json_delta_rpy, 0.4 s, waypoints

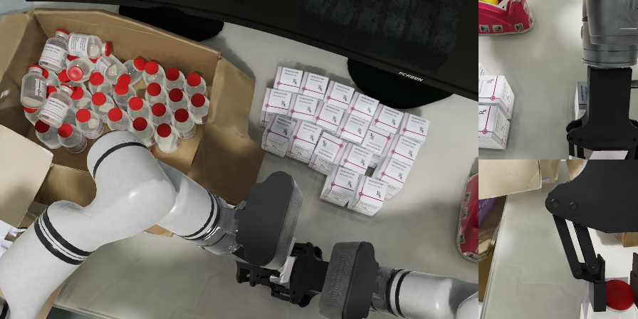R 246 -37 45, 24 68 -70, 94 -34 0, 43. L 249 -28 122, -17 -45 -87, -94 34 1, 21. Camera 164 24 882, 30 -1 -96, -5 -100 0

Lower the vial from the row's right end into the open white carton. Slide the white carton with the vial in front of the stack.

{"right": {"position": {"x": -0.1, "y": 0.1, "z": -0.1}, "rotation": {"roll": 0.0, "pitch": 0.0, "yaw": -0.1}, "grip": 0.62}, "left": {"position": {"x": 0.5, "y": -1.1, "z": -27.8}, "rotation": {"roll": 0.2, "pitch": 0.0, "yaw": -0.1}, "grip": 0.26}}
